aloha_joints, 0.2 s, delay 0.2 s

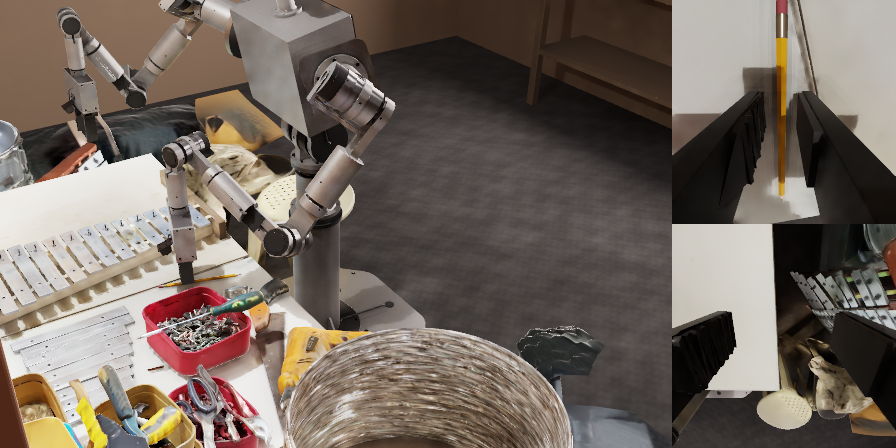R joints 135 -70 -53 -107 12 148 -8, 345 -452 113, 1 0 -100, 0 -100 0, 72. L joints 36 92 -57 -95 -32 118 -54, 338 195 16, 0 0 -100, -28 -96 0, 22. Camera 860 1678 1080, -45 -73 -52, -85 53 0
[0.623, 1.608, -0.996, -1.651, -0.556, 2.057, -0.937, 0.31, 2.354, -1.214, -0.926, -1.874, 0.215, 2.583, -0.138, 1.00]

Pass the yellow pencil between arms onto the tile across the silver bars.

[0.624, 1.610, -0.984, -1.637, -0.550, 2.048, -0.932, 0.31, 2.360, -1.208, -0.925, -1.869, 0.215, 2.584, -0.140, 1.00]
